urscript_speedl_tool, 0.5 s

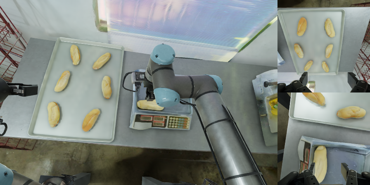R 135 730 315, 0 100 0, -9 0 100, 61. L -322 540 232, 3 87 49, -100 -1 8, 88. Camera 972, 12 91 39, 99 -13 0

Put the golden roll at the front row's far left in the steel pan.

speedl(in_tool([0.061, 0.072, 0.036, 0.00, 0.00, -0.61]), a=5) # right
rq_move(78) # right
speedl(in_tool([0.000, 0.000, 0.000, 0.00, 0.00, 0.00]), a=5) # left
rq_move(0) # left
